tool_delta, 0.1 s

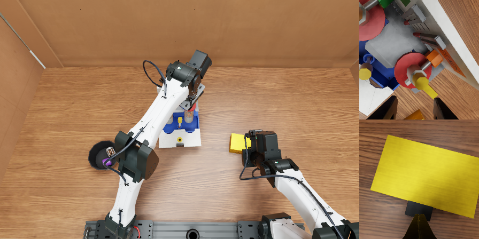R 264 844 292, -4 86 51, 100 0 8, 0. L 31 712 452, 6 95 31, 61 -28 74, 34. Camera 923, -1 89 46, 100 1 0

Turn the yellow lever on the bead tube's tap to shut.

R500500500500500500501 L499498504501500501501
